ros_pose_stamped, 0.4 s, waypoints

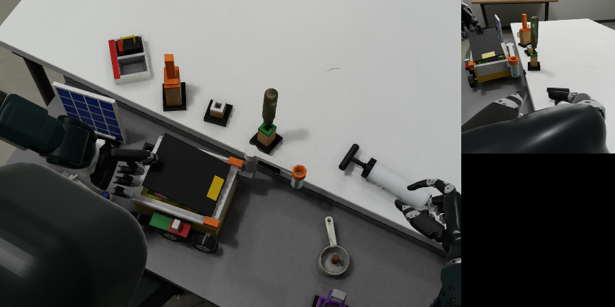R 541 -269 157, 22 93 -29, 97 -22 1, 27, tips -24 97 167, -31 148 193, -35 84 132, -58 91 125, -76 101 110. L 413 144 104, 72 -61 -33, -1 46 -89, 5, tips 36 90 175, 44 134 191, 45 88 133, 67 94 123, 84 103 107. Camera 14 -225 1214, 38 21 -90, 49 -87 0
right_pose: {position: {x: 0.5415, y: -0.2687, z: 0.1574}, orientation: {x: -0.628, y: -0.503, z: -0.467, w: 0.367}}
right_gripper: {position: 0.0267}
right_thumb: {thumb_x: -0.0240, thumb_y: 0.0974, thumb_z: 0.1670}
right_index: {index_x: -0.0311, index_y: 0.1483, index_z: 0.1935}
right_middle: {middle_x: -0.0351, middle_y: 0.0838, middle_z: 0.1323}
right_ring: {ring_x: -0.0578, ring_y: 0.0912, ring_z: 0.1248}
right_little: {little_x: -0.0759, little_y: 0.1006, little_z: 0.1101}
left_pose: {position: {x: 0.4126, y: 0.1438, z: 0.1044}, orientation: {x: -0.207, y: 0.788, z: -0.476, w: 0.330}}
left_gripper: {position: 0.0054}
left_thumb: {thumb_x: 0.0357, thumb_y: 0.0896, thumb_z: 0.1753}
left_index: {index_x: 0.0442, index_y: 0.1338, index_z: 0.1910}
left_middle: {middle_x: 0.0450, middle_y: 0.0876, middle_z: 0.1329}
left_ring: {ring_x: 0.0671, ring_y: 0.0942, ring_z: 0.1227}
left_little: {little_x: 0.0844, little_y: 0.1031, little_z: 0.1071}

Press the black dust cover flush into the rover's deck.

right_pose: {position: {x: 0.5016, y: -0.1716, z: 0.1433}, orientation: {x: -0.569, y: -0.652, z: -0.374, w: 0.333}}
right_gripper: {position: 0.0000}
right_thumb: {thumb_x: -0.0245, thumb_y: 0.1055, thumb_z: 0.1631}
right_index: {index_x: -0.0325, index_y: 0.1325, index_z: 0.1920}
left_pose: {position: {x: 0.4124, y: 0.1502, z: 0.0889}, orientation: {x: -0.210, y: 0.787, z: -0.475, w: 0.332}}
left_gripper: {position: 0.0000}
left_index: {index_x: 0.0442, index_y: 0.1337, index_z: 0.1910}
left_middle: {middle_x: 0.0449, middle_y: 0.0876, middle_z: 0.1328}
